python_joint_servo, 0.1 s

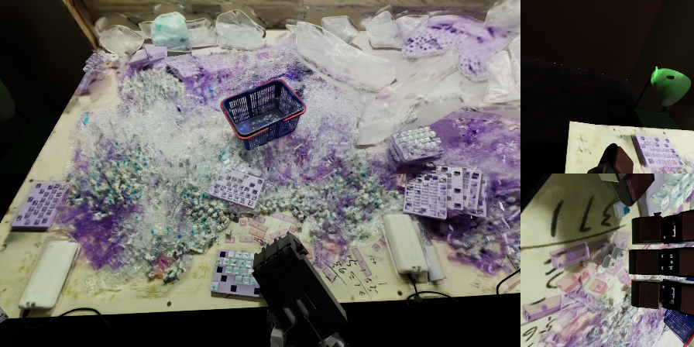R joints 94 -95 -123 -37 -1 -59 -28, 301 -49 26, 28 81 -52, 96 -23 15, 26, tips -22 93 159, -34 117 146, -40 138 124, -38 157 98. L joints 106 66 125 120 81 -56 149, 273 502 226, 55 4 -83, -52 -76 -38, 122, tips -34 -91 164, 70 -223 214, 64 -250 188, 61 -267 155. Camera 215 1 619, 53 -3 -85, -3 -100 2
right.servo_j([1.649, -1.657, -2.149, -0.642, -0.024, -1.030, -0.487])
right.gripper.move(0.026)
right.move_thumb(-0.022, 0.093, 0.159)
right.move_index(-0.034, 0.117, 0.146)
right.move_middle(-0.040, 0.138, 0.124)
right.move_ring(-0.038, 0.157, 0.098)
left.servo_j([1.841, 1.149, 2.175, 2.093, 1.417, -0.986, 2.607])
left.gripper.move(0.122)
left.move_thumb(-0.034, -0.091, 0.164)
left.move_index(0.070, -0.223, 0.214)
left.move_middle(0.064, -0.250, 0.188)
left.move_ring(0.061, -0.267, 0.155)

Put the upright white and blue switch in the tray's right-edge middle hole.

right.servo_j([1.653, -1.660, -2.148, -0.629, -0.023, -1.037, -0.488])
right.gripper.move(0.025)
right.move_thumb(-0.023, 0.092, 0.160)
right.move_index(-0.034, 0.118, 0.147)
right.move_middle(-0.040, 0.138, 0.123)
right.move_ring(-0.038, 0.158, 0.098)
